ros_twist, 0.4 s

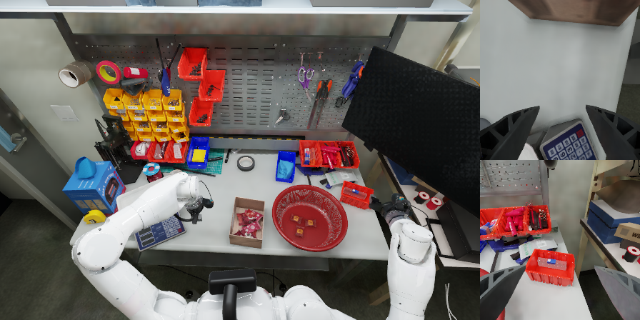R 397 -638 260, 84 -28 -47, -32 -95 0, 77. L 442 152 147, 23 -4 -97, -97 2 -23, 52. Camera -126 -18 1120, 67 -3 -74, -6 -100 -2

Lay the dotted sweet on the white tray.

right_twist: {linear: {x: 0.000, y: 0.000, z: 0.000}, angular: {x: 0.00, y: 0.00, z: 0.00}}
right_gripper: {position: 0.077}
left_twist: {linear: {x: -0.034, y: -0.286, z: -0.025}, angular: {x: -0.41, y: 0.09, z: 1.10}}
left_gripper: {position: 0.053}
